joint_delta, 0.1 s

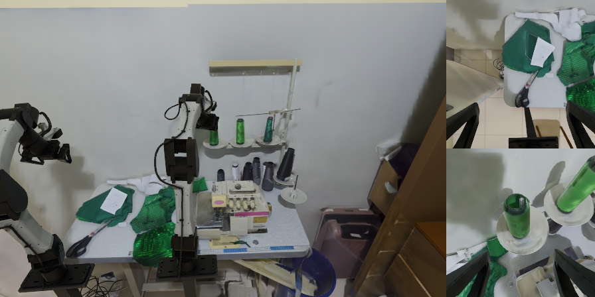R joints -8 106 123 -65 11 12, 460 -317 421, 62 -29 -73, -42 -91 0, 69. L joints 13 78 98 -85 6 12, 273 265 396, 44 -1 -90, -1 -100 1, 98. Camera -509 -311 886, 86 -6 -51, -8 -100 -1

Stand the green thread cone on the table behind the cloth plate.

R500508505504503497494
